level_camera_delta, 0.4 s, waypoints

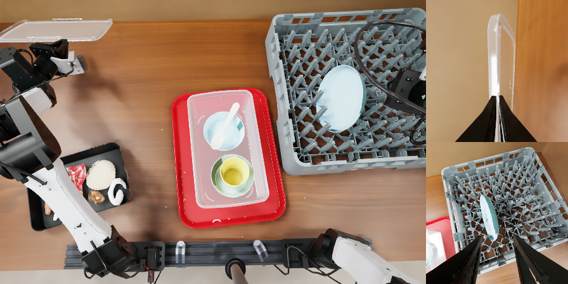R 370 470 262, 16 77 61, 97 0 -26, 42. L -448 687 532, 20 23 95, 1 97 -23, 6. Camera 789, 0 95 30, 100 0 0

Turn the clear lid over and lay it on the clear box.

R501500499500501500501 L513460513499501505494
